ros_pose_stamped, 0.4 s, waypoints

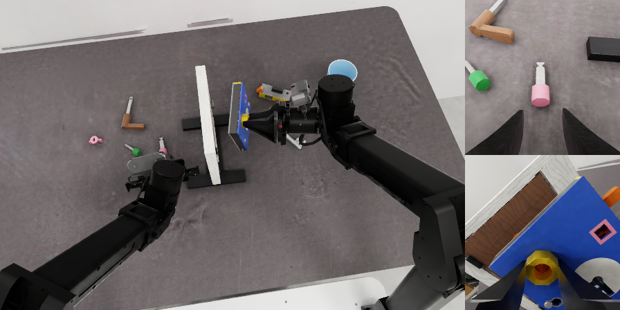R 437 -77 169, 23 95 -18, 73 -30 -61, 28. L 423 136 31, 77 6 -63, 8 -100 1, 36. Camera 149 -6 747, 35 -4 -94, -14 -99 -1
right_pose: {position: {x: 0.4375, y: -0.0774, z: 0.1690}, orientation: {x: -0.728, y: -0.249, z: -0.345, w: 0.538}}
right_gripper: {position: 0.0279}
left_pose: {position: {x: 0.4228, y: 0.1364, z: 0.0312}, orientation: {x: -0.902, y: -0.040, z: -0.429, w: 0.014}}
left_gripper: {position: 0.0356}

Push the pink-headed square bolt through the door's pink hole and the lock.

right_pose: {position: {x: 0.4360, y: -0.0541, z: 0.1724}, orientation: {x: -0.657, y: -0.267, z: -0.268, w: 0.652}}
right_gripper: {position: 0.0000}
left_pose: {position: {x: 0.4247, y: 0.1387, z: 0.0321}, orientation: {x: -0.900, y: -0.045, z: -0.434, w: 0.019}}
left_gripper: {position: 0.0365}
